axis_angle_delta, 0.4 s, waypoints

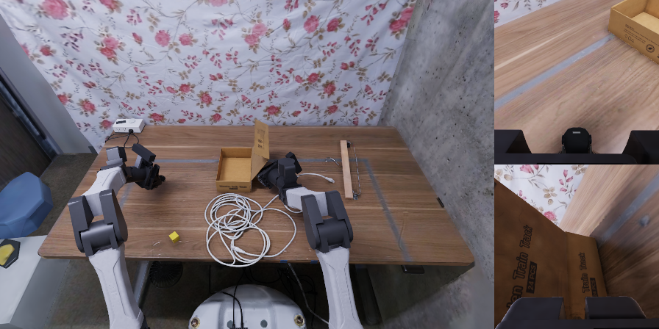R 608 -21 62, 81 49 -31, -7 -45 -89, 0. L 562 368 61, 67 -42 -61, -58 -81 -8, 31. Camera -100 -29 837, 70 3 -71, 3 -100 -2

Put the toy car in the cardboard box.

right gripper: 0.1
left position: 1.9 -5.3 6.9; rotation: 0.01 -0.95 0.30 7.7; gripper: 0.0
